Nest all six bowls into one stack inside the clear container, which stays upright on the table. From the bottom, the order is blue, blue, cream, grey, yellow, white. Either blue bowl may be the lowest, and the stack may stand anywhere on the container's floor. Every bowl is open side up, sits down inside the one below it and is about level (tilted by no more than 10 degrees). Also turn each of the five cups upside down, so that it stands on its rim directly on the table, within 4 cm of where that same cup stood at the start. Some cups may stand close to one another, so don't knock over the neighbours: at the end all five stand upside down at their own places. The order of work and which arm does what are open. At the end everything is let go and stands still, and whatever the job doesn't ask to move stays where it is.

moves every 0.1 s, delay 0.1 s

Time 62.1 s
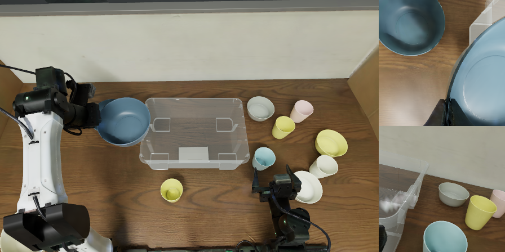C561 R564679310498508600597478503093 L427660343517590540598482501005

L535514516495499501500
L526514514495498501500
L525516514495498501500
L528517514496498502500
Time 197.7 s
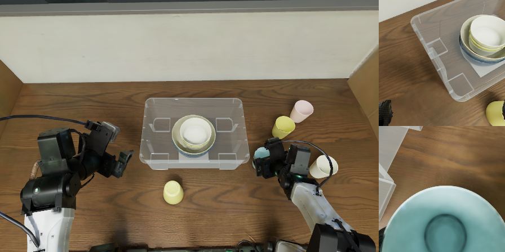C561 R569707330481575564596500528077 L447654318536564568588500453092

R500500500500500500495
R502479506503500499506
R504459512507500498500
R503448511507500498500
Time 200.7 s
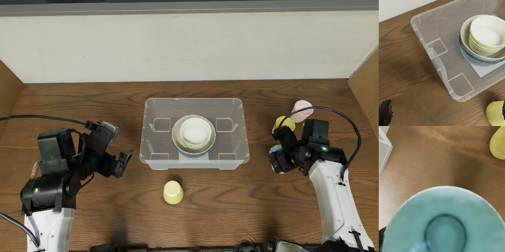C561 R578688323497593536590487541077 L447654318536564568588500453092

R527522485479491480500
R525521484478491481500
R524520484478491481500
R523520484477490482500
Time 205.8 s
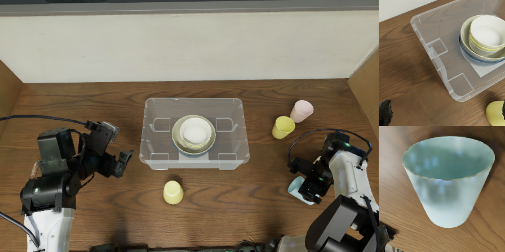C561 R605702298513598488565501576091 L447654318536564568588500453092

R492496506514541510500
R493495507510560505500
R496494505508573502500
R498494504507579501500
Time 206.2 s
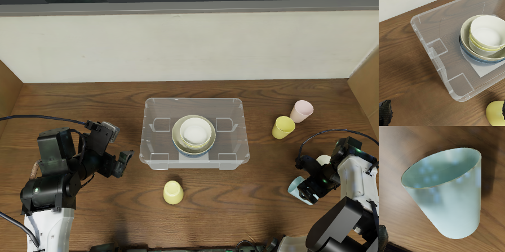C561 R604702299502600495587501550091 L447654318536564568588500453092

R499494503506582501500
R499494503506583501500
R499494503505584500500
R500494503505584500500
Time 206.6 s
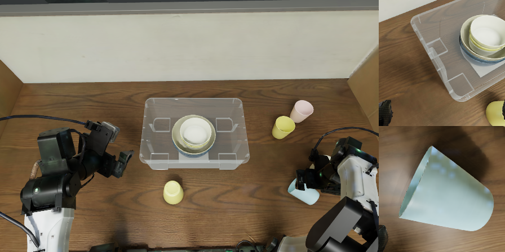C561 R603702299501600496597498477091 L447654318536564568588500453092

R500494503505584500500
R500494503505584500500
R500494503505584500500
R500494503505584500500
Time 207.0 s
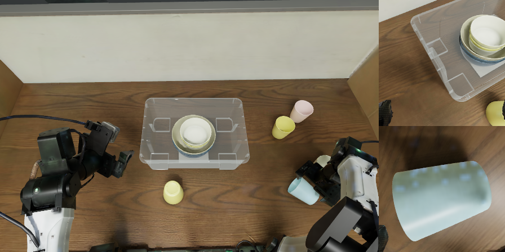C561 R603702298500600496553496415091 L447654318536564568588500453092

R501494503505584500500
R501494503505584500500
R502494503505585500500
R502494503504562500500
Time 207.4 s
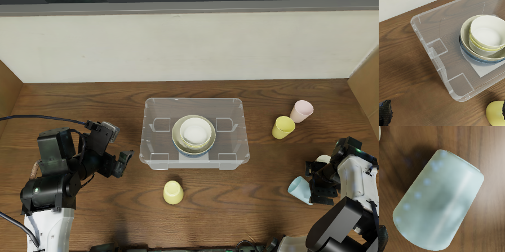C561 R602702299499600496478496403091 L447654318536564568588500453092

R502494503504540500500
R503494503504522500500
R503494502504513500500
R503494502503508499500
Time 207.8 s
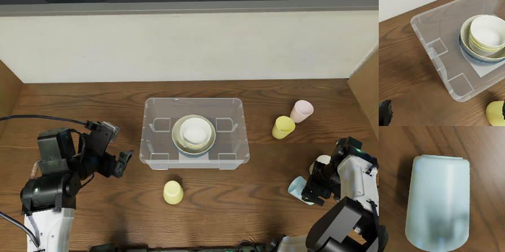C561 R602702299499600497443497418091 L447654318536564568588500453092

R503494502503506499500
R503494503503504499500
R503494503503502499500
R502495503
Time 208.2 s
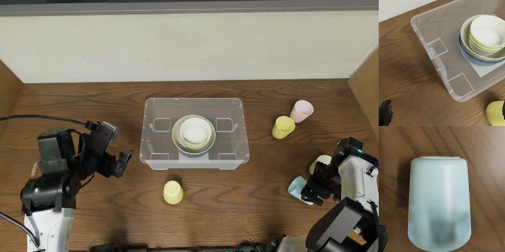C561 R602702299498600498438497422091 L447654318536564568588500453092

R502496502
R502497502
R502498502
R501498502
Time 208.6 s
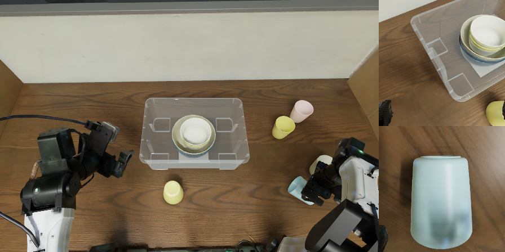C561 R602701299499600499437498422091 L447654318536564568588500453092

R502498502
R501499501
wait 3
R506506497505499506500
R511512494510498512500
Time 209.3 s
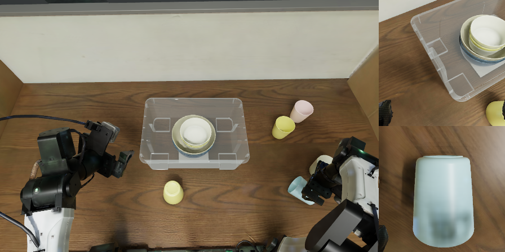C561 R603701300499600501437500422091 L447654318536564568588500453092

R511517492513497517500
R503523492513494521500
R495528495514492524500
R490528498515492524500
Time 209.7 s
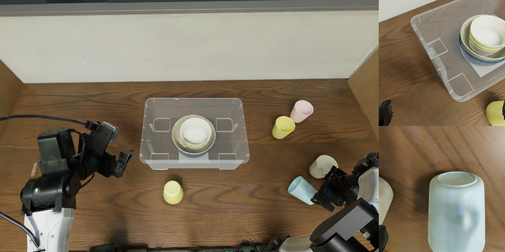C561 R611704297487598514434502424091 L447654318536564568588500453092

R488526500516493524500
R488524501517494524500
R489523501518495524500
R491520503519496522500
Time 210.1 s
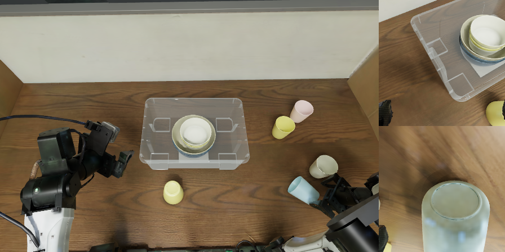C561 R611711296465590528436499423091 L447654318536564568588500453092

R492515504518496519500
R494510505516497515500
R494506505511497510500
R494503504507498506500
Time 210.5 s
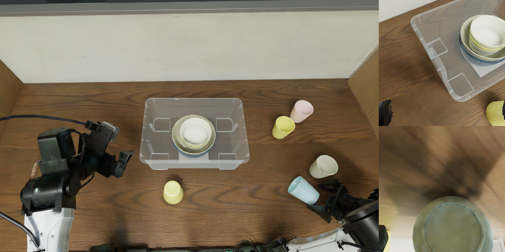C561 R611716295450577539438499422091 L447654318536564568588500453092

R493502503504498505495
R493502502503499505495
R493503501502500505492
R493504500501500505492
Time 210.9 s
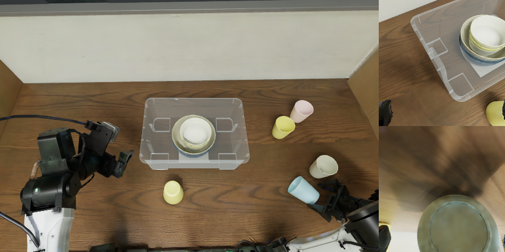C561 R611716296449575542439502421086 L447654318536564568588500453092

R494503500500500504492
R495502500500500503492
R497501500500500502492
R497501499500500501492
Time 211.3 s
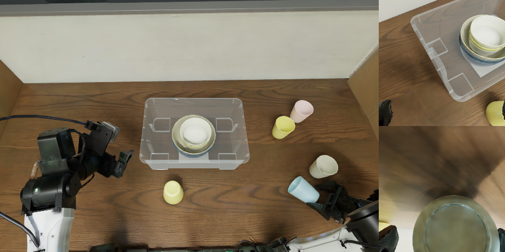C561 R610716296446573542439501421073 L447654318536564568588500453092

R498501499500500501492
R498501499499500501492
R499501499499500501492
R499501499499500500492
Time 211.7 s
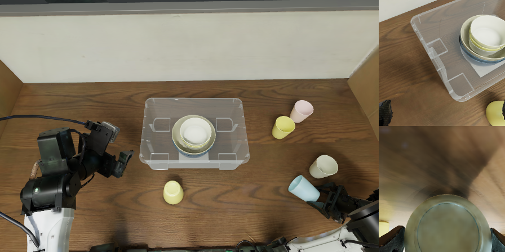C561 R610716296446573542439501421062 L447654318536564568588500453092

R499501499499500500492
R499501499499500500495
R499501499499500500495
R505488502501500496506
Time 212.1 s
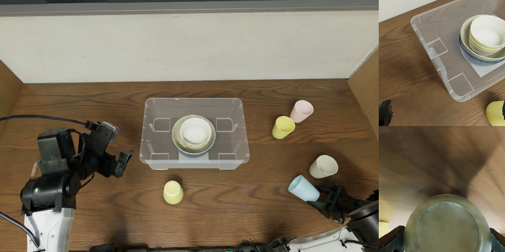C561 R610716296446572542439500421061 L447654318536564568588500453092

R511475504502500493500
R505471501501500496500
R502470500500500498500
R502479500
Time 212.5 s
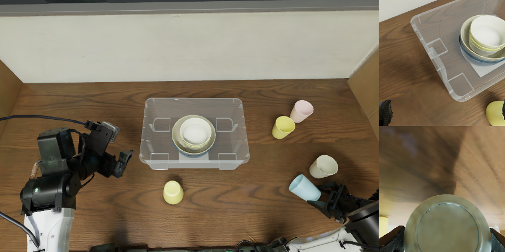C561 R608712296444572541439498421061 L447654318536564568588500453092

R505487502501500497500
R508490503502500495500
R508490503502500495500
R508491503502500495500
R508491503502500495500
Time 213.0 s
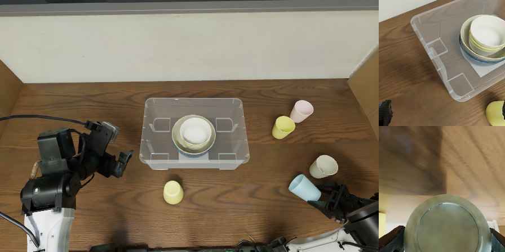C561 R608710295442571541439496421061 L447654318536564568588500453092

R507492502501500495500
R504494501501500497500
R502497500
hold
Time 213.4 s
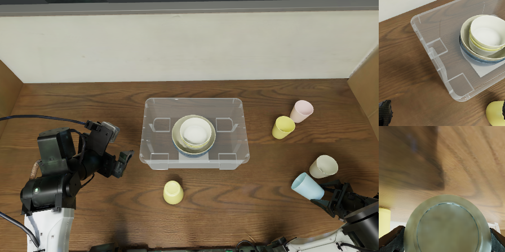C561 R609708296445572542439500421061 L447654318536564568588500453092

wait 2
R497494506500494493500
R495487511501489487500
R492484515502484482500
R491487517502481481500
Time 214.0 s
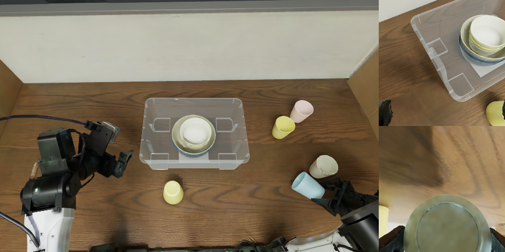C561 R609705298449576540443505418061 L447654318536564568588500453092

R490491515502480481500
R490493513501480481500
R490493512502480481500
R489494512501480482500
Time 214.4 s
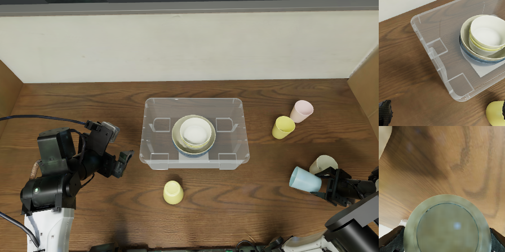C561 R606700303458585533463518409061 L447654318536564568588500453092

R488495511501481483500
R487496511501481483500
R487495510502481483500
R486496509502480483500
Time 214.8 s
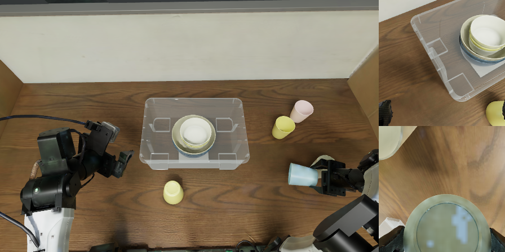C561 R603695308470590530486527405061 L447654318536564568588500453092

R485497508502480483500
R485498508502480482500
R485498507502480482500
R485499507502481482500
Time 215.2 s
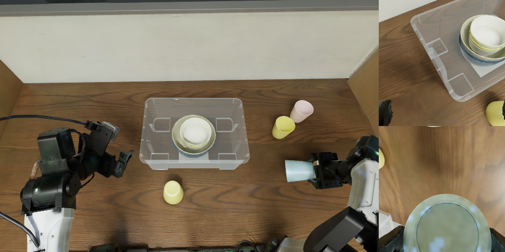C561 R599691312482593531510533406061 L447654318536564568588500453092

R485501507502481483500
R485504507502481483500
R486507507503481482500
R485509507503481482500
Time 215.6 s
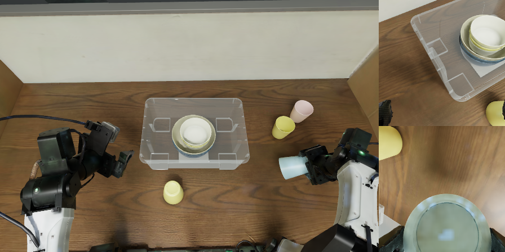C561 R594688316493593536535536413061 L447654318536564568588500453092

R485511506503481482500
R485514506503481482500
R485516505503481482500
R484517504503481482500
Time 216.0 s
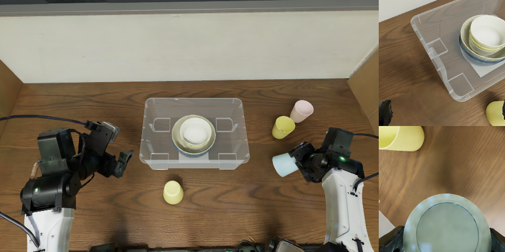C561 R589688320503589545557535426061 L447654318536564568588500453092

R484517504504481482500
R484517504504481482500
R483517504504481482500
R483517504504481482500
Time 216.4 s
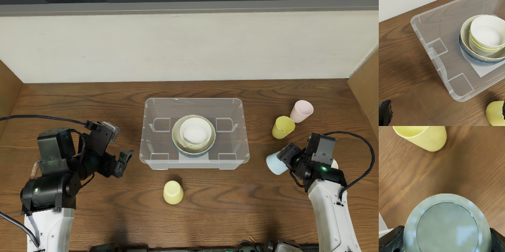C561 R584690324509583555576530442061 L447654318536564568588500453092

R483518503505481482500
R483518503505482482500
R481518502505482483500
R481518502505482483500
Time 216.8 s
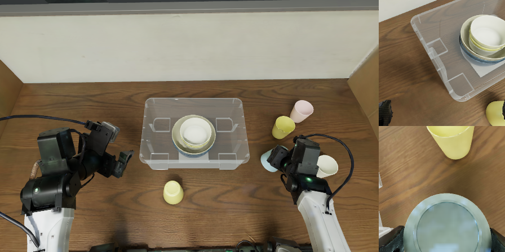C561 R579692327511574567590522461061 L447654318536564568588500453092

R481518502506481483500
R481519501506481482500
R481524500505482483500
R483528498504485485500
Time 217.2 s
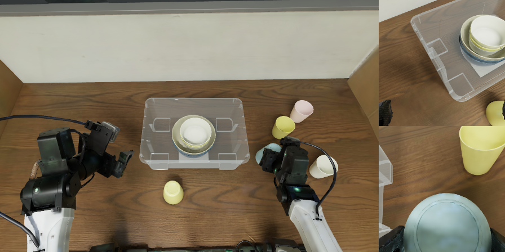C561 R573693330508562578598511481061 L447654318536564568588500453092

R487528496501489489500
R492531494497493493500
R494530494495495495500
R495528494495497497500
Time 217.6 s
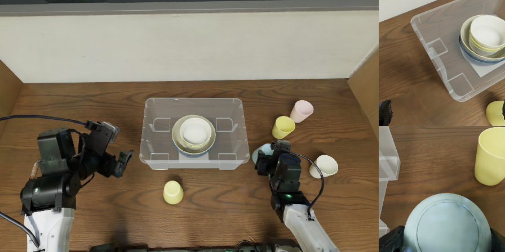C561 R570697331506556583600502491061 L447654318536564568588500453092

R495526494496497498500
R495523494496497498500
R495524493496498498500
R495524493496498499500
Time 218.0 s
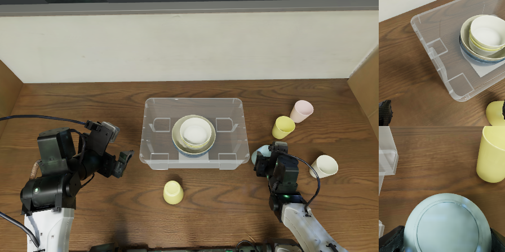C561 R570701331506556583600500493061 L447654318536564568588500453092

R495524493495498499500
R495521493495498499500
R495517493496498499500
R495515493497498499500
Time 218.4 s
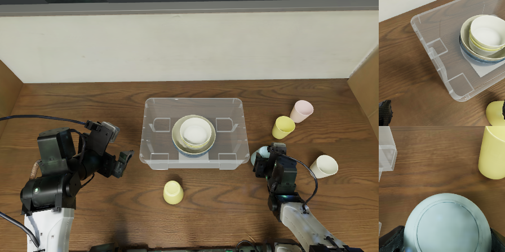C561 R570703331506556582600500493061 L447654318536564568588500453092

R495515493496499499500
R496515493496499499500
R496514493496499499500
R498512494497499500500
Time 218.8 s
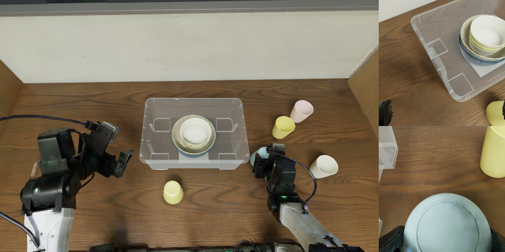C561 R570704330506557582600499494061 L447654318536564568588500453092

R498506497
R499503499
hold
hold
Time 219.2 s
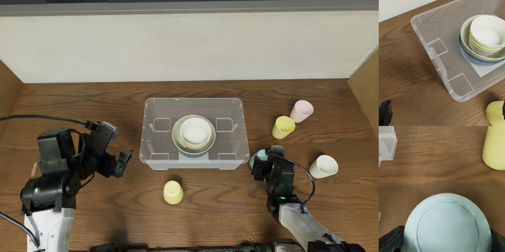C561 R569707329505559581600499494061 L447654318536564568588500453092

hold
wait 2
R499500500500500500514
R499500500500500500513
R500500500500500500507
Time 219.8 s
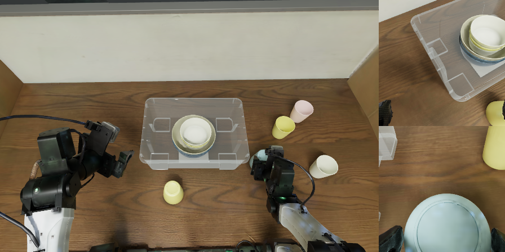C561 R569707329505559581600499494070 L447654318536564568588500453092

hold
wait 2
R501477505504500500500
R501454510507500499500
R504440511507501499500
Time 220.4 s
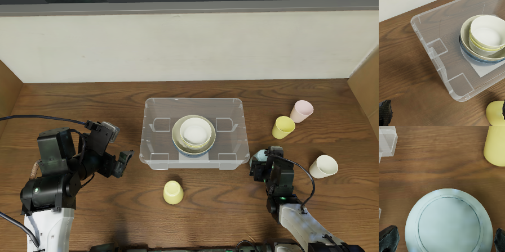C561 R569707328505561579600499494074 L447654318536564568588500453092

R507433514507502499500
R521451514506506500519
R534467517506509500519
R540479517505510500509
